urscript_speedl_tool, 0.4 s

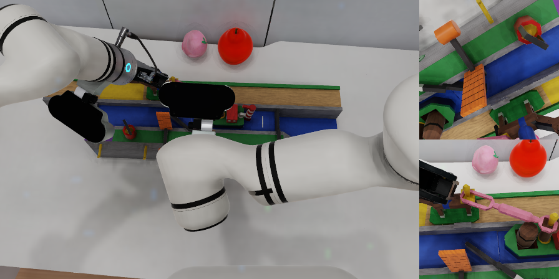R -6 637 258, 3 86 50, 100 0 -4, 15. L -100 594 375, 27 86 43, -85 0 53, 18. Camera 771, 0 93 38, 100 0 0

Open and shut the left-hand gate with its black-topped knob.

speedl(in_tool([0.020, 0.015, 0.012, 0.00, 0.00, 0.00]), a=5) # right
rq_move(246) # right
speedl(in_tool([0.000, 0.000, 0.000, 0.00, 0.00, 0.00]), a=5) # left
rq_move(230) # left
